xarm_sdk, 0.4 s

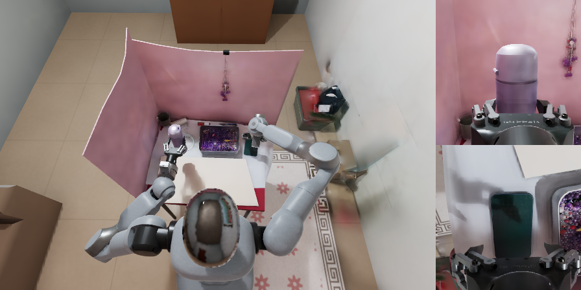R 600 -220 69, 27 -4 -96, 15 99 0, 102. L 504 203 270, 99 -8 -14, -8 -100 0, 69. Camera -84 -18 1294, 47 1 -88, 2 -100 0
right.set_servo_cartesian([599.7, -220.3, 68.8, 179.9, 15.9, 171.4])
right.set_gripper_position(850)
left.set_servo_cartesian([503.7, 203.4, 269.8, -179.7, -81.8, -5.1])
left.set_gripper_position(572)

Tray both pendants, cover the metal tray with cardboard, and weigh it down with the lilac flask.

right.set_servo_cartesian([599.4, -220.5, 68.7, 179.8, 15.8, 171.3])
left.set_servo_cartesian([504.1, 205.4, 267.3, -177.9, -81.5, -6.7])
left.set_gripper_position(230)
